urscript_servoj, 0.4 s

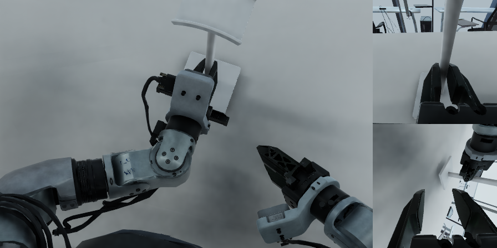R joints -19 -23 -11 -7 -49 -58 54, 269 -78 75, 46 71 -54, 30 45 84, 39. L joints -51 34 -65 1 -55 -8 56, 383 42 88, 98 -8 -18, -8 -100 1, 10. Camera 116 4 691, 27 8 -96, 27 -96 0
servoj([-0.3385, -0.3946, -0.1840, -0.1211, -0.8627, -1.0073, 0.9427]) # right
rq_move(133) # right
servoj([-0.8970, 0.5902, -1.1393, 0.0169, -0.9571, -0.1320, 0.9837]) # left
rq_move(224) # left

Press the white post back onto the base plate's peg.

servoj([-0.3369, -0.3950, -0.1844, -0.1210, -0.8626, -1.0080, 0.9417]) # right
rq_move(130) # right
servoj([-0.9263, 0.5267, -1.1252, 0.1043, -0.9619, -0.1213, 1.0160]) # left
rq_move(255) # left
